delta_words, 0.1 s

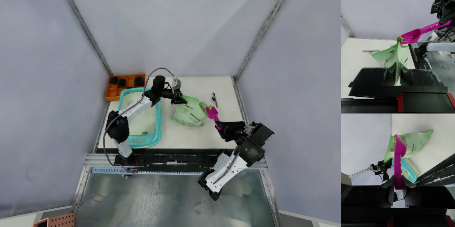R 224 623 279, -20 54 82, 11 84 -53, 20. L 73 687 471, 98 13 -14, -12 -14 -98, 10. Camera 970, -3 87 49, 100 3 0

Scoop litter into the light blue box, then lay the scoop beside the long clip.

R left 11 up 21 near 7 tipaway 5 cw 2 tipright 1 close 20 L left 3 down 5 away 7 tipaway 1 ccw 1 tipleft 1 close 10
